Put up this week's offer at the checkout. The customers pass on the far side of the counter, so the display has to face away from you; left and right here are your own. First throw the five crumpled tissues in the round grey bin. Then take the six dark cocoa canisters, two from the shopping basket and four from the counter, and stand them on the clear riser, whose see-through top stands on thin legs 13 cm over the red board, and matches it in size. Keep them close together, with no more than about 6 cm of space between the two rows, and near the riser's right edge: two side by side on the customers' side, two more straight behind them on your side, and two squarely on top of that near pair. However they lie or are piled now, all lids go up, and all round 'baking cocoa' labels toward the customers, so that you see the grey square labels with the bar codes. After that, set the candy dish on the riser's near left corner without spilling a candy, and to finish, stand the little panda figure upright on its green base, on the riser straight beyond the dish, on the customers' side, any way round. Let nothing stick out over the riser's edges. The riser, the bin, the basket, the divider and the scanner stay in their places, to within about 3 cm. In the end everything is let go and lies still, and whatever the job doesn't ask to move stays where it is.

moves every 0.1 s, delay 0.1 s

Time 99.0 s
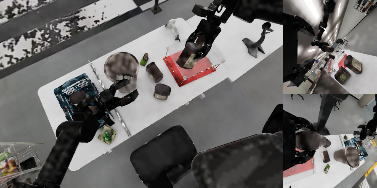C573 R560666349465582455462531587065e634586314 L492657309586499551458557571096e430622197

R532508517508499495490 L480499486
R519505510505500497490 L488500491
R519505510504500497490 L489499491
R526507514507499495490 L485498487
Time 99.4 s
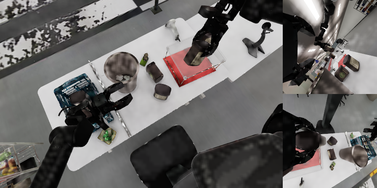C573 R569668354470587462462526589065e637587312 L486657305586500552458557570096e429621193

R533509518508500494490 L481499485
R520505510504500497490 L489500490
R519505510505499496490 L489500490
R528507516508499494490 L485499486
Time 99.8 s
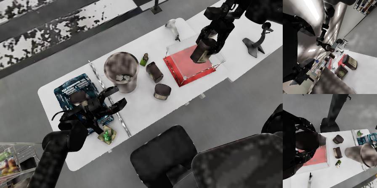C573 R581671360478593470463520591065e641588309 L480656299586499551458557571096e429619188

R532507517509499494490 L481499483e500499485
R518504509505500497490 L489500490e501501491
R517504509506499496490 L488499490
R526505515509498494490 L484498485
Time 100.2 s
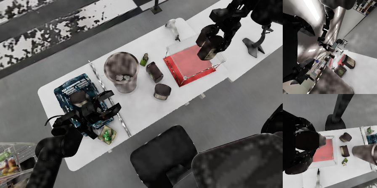C573 R591673365485597480462513592065e644589307 L475656294586499551458557571096e428618184

R529506515509498494490 L481499484
R527509514510498494490 L483500485
R524512513510498494490 L484499486
R521512510507498494490 L486499488
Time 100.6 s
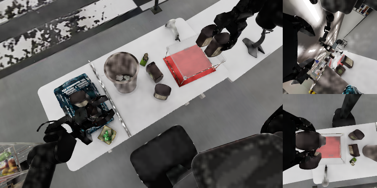C573 R603676371495600494460504592065e648591304 L468655287586499551458557570096e428616180

R514508507505499496490 L490500492
R507511504503500498490 L492500494
R504514502 L493500494
R504514501 L493500495
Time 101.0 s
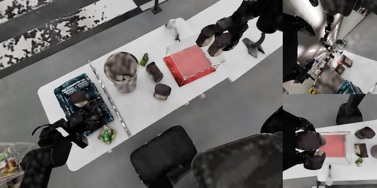C573 R606679373498600498459501591065e649593303 L465655285586500551458557570096e428615178

R503511501501500499490 L495500496
R503509501 L495500496
R503509501 L496500496
R503509501 L496500496
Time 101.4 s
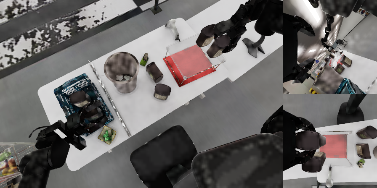C573 R607684373499600499459500591065e649593303 L463655283586500551458557570096e428614177

R503509501 L496500496
R502507501501500499490 L496500497
R502504501 L498501499
R501502501
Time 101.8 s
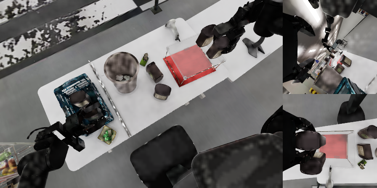C573 R607686374499600500459500591065e648593303 L462654282586500551458557570096e428614176

R501502500
R501502500
R501502501
R502502501
R502502501
R502501501
R501501501
R501501501
R502501501
R502501501
R501501501
R501501501
R502501501
R502501501
R501501501
R501501501
R502501501
R502501501
R501501501
R501501501
R502501501
R502501501
R501501501
R501507501
R502512501500499500490
R503513500
R503508501
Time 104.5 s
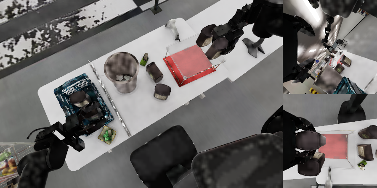C573 R607688374499600500457500590065e648593304 L462655282586500552458557570096e428614176

R503505501
R504506503
R506508503
R505506502
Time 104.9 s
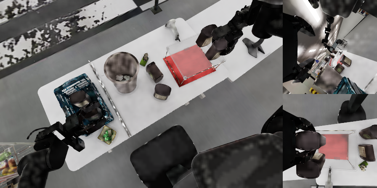C573 R608691374499600500457500590065e647593305 L462655282586500552458557570096e428614176

R504506501
R503506501
R503504501500500499517
R502502501500500499517
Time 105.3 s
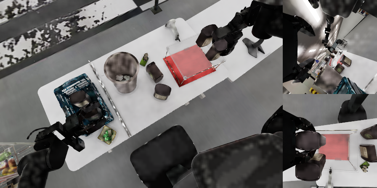C573 R609692374499600500457500590066e647593305 L462655282586500552458557570096e428614176

R501502501500500500514
R502502501500501500506
R502502500
R502502500
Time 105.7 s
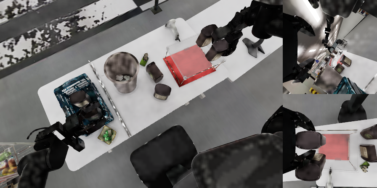C573 R609692375499600499458500591081e647593305 L462655282586500552458557570096e428614176

R501502500
R501502500
R501502500
R501502500
R501502500
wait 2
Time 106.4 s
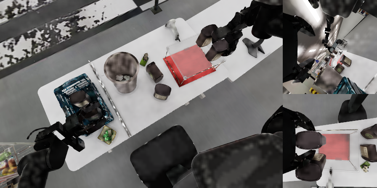C573 R609693375499600500458500591081e647593305 L462655282586500552458557570096e428614176

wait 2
R501492500
R501483500
R497465501
R493453500500501502500
R479465495500505507500
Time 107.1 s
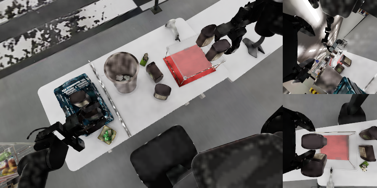C573 R609681373500600498459502591081e649593303 L462655282586500552458557570096e428614176

R470483489500509509500
R474493486499508507500
R473498486499507507500
R471504483499508508500
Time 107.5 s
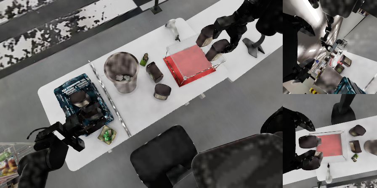C573 R599677369489599498469499595081e651594301 L462655282586500552458557570096e428614176

R472506482499507507500
R473508480498507506500
R472509479498507506500
R472510478499506505500
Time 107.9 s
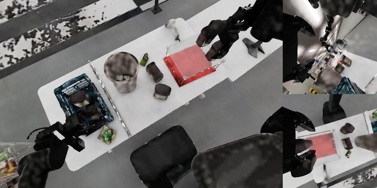C573 R586681361477597498483498598081e652594300 L462655282586500552458557570096e428614176

R484506487500503503500
R484506486499502503500
R478510482499505505500
R474512477499505504500
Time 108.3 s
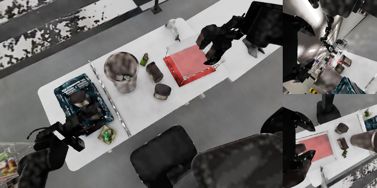C573 R579683355472596498488498599081e651594300 L462655282586500552458557570096e428614176

R475512477499505504516
R475512477499504505516
R477512478499504504513
R477512477499504504506
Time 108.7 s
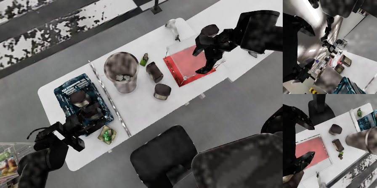C573 R567689345465594500498499600096e650594302 L462655282586500552458557570096e428614176

R476513476500505504500
R479512478500505504500
R478511477499505504500
R477511476499506505500
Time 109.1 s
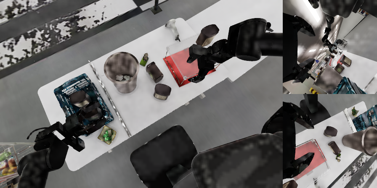C573 R558694337460591503507499600097e648594304 L462655282586500552458557570096e428614176

R480509479500505504500
R481509477500507503500
R478509474500509504500
R483507478500506503500
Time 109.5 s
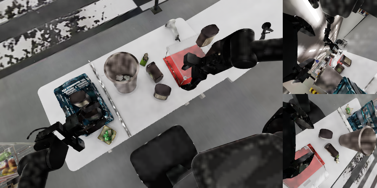C573 R550697329455589508517499599097e645595306 L462655282586500552458557570096e428614176

R485510481500506502500
R482511483500508503500
R484512481499507502500
R490509486499504501500
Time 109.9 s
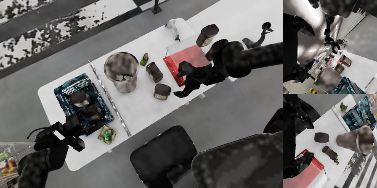C573 R543701323453587514528499596097e641596310 L462655282586500552458557570096e428614176

R491509493
R492510498500501501500
R494510501
R496509500
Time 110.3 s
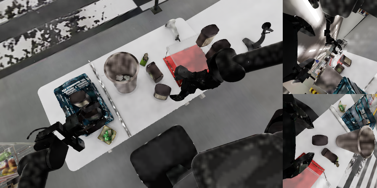C573 R539705319452587515531500595097e636598313 L462655282586500552458557570096e428614176

R496507501500501500500
R496507501
R496507501
R496506501501501500500
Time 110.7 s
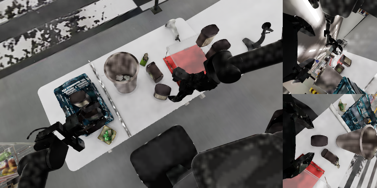C573 R537708319453587515531501595097e634599314 L462655282586500552458557570096e428614176

R498504502
R499502501
Re497496502
Re497496502
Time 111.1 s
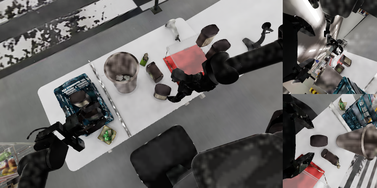C573 R536709319453587516532500595097e632599315 L462655282586500552458557570096e428614176

R500499502
R499499502
R499499502
R499499502
R499499503
R499499503
R499499502
R499499502
R499499502
R499499502
R499499502
R499499502
R499499502
hold
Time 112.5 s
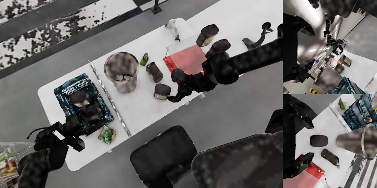C573 R536709320453587516532500595097e631599316 L462655282586500552458557570096e428614176

hold
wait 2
R493513502
R486526504
R492522501
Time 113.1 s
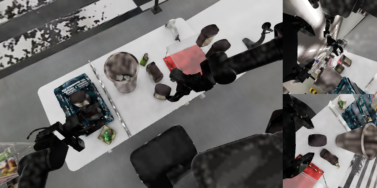C573 R533714321452586516532500595097e627600317 L462655282586500552458557570096e428614176

R492522501
R487526504
R489524502
R493518502
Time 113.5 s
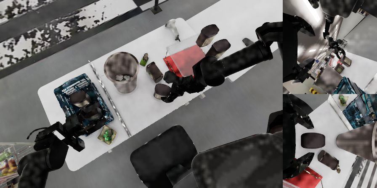C573 R528722322452586516532499595097e619605320 L462655282586500552458557570096e428614176

R494516501
R496510500499501500460
R500504499499501500460
R501501499500500500460
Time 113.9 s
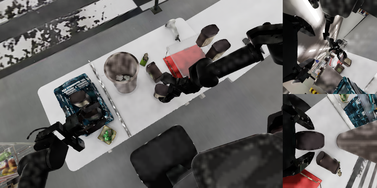C573 R527726323453587516532500595085e615608321 L462655282586500552458557570096e428614176

R501501499500500500474
R501501499500500500486
R501501499500500500486
R501501499500500500486
